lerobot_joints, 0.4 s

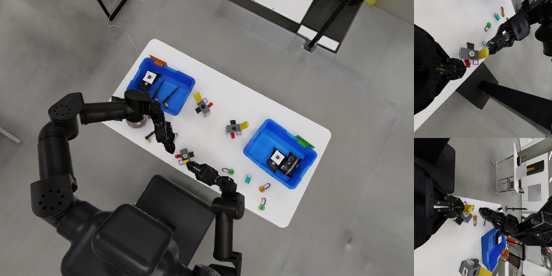R joints 5 -22 22 -114 15 19 71, 288 24 99, -3 83 -55, 100 3 -1, 0. L joints -67 53 -97 -89 18 -19 -69, 301 138 95, -45 -47 -76, -73 68 1, 0. Camera 292 -82 1152, 15 9 -98, 52 -85 0
{"right_j1.pos": 4.9, "right_j2.pos": -21.5, "right_j3.pos": 21.7, "right_j4.pos": -114.5, "right_j5.pos": 15.1, "right_j6.pos": 19.0, "right_j7.pos": 71.0, "right_grip.pos": 0, "left_j1.pos": -67.5, "left_j2.pos": 53.0, "left_j3.pos": -96.7, "left_j4.pos": -88.7, "left_j5.pos": 17.6, "left_j6.pos": -19.4, "left_j7.pos": -69.2, "left_grip.pos": 0}

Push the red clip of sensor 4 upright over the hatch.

{"right_j1.pos": 0.9, "right_j2.pos": -18.4, "right_j3.pos": 25.0, "right_j4.pos": -113.5, "right_j5.pos": 17.0, "right_j6.pos": 22.8, "right_j7.pos": 71.1, "right_grip.pos": 0, "left_j1.pos": -67.5, "left_j2.pos": 53.0, "left_j3.pos": -96.7, "left_j4.pos": -88.7, "left_j5.pos": 17.6, "left_j6.pos": -19.4, "left_j7.pos": -69.2, "left_grip.pos": 0}
